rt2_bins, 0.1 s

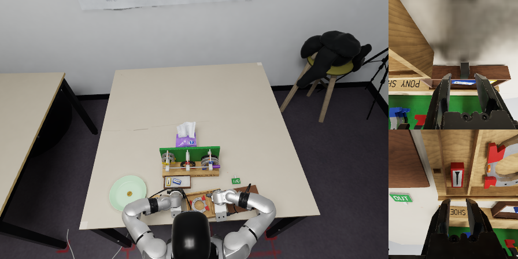R 262 -112 68, 38 4 -92, -9 100 0, 21. L 313 73 32, 58 -3 -82, 4 100 0, 33. Camera -88 2 1150, 57 -3 -82, -7 -100 -1

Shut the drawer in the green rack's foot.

0 128 128 128 128 128 128 192 137 128 128 128 128 128 154
